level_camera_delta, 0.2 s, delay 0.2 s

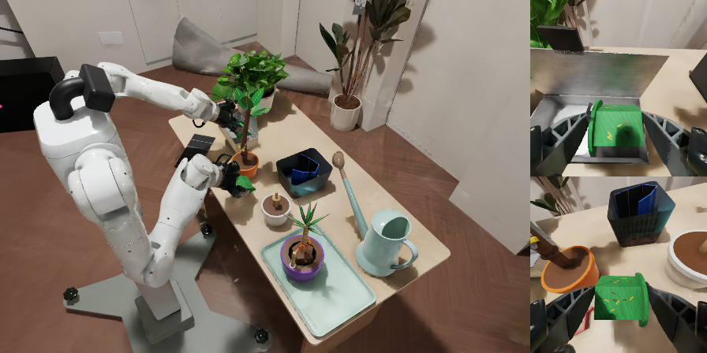R -85 1002 869, 54 71 45, 46 20 -86, 68. L -101 986 1180, 65 69 30, 47 -6 -88, 68. Camera 1082, 0 74 67, 100 0 0

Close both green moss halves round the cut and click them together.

R515482511525493519489 L496474472474497482489
